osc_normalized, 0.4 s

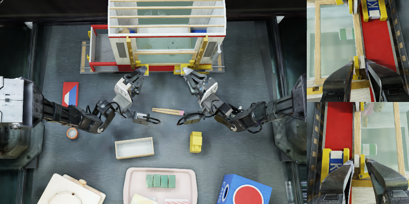R 183 -90 114, 75 66 -8, 7 4 100, 16. L 189 40 113, 74 -67 -6, -5 4 -100, 16. Camera -147 20 976, 26 -1 -96, -2 -100 0

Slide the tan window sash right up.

[0.006, -0.024, 0.215, -0.008, 0.002, -0.011, 1.00, -0.007, 0.034, 0.217, 0.000, 0.000, 0.000, 1.00]
